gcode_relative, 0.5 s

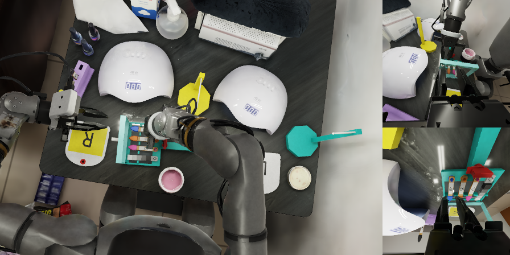R 244 66 47, -1 33 -94, -100 -8 -2, 15. L 231 164 136, 8 -91 -40, -97 -16 17, 18. Camera 146 30 859, 15 -9 -99, 17 -98 11

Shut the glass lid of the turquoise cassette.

T1 G91 G1 X-1.9 Y4.1 Z4.3 A6.1 B3.9 C-2.9 S20.7
T2 G91 G1 X-21.1 Y3.8 Z-15.1 A-0.6 B-6.1 C-2.2 S18.9
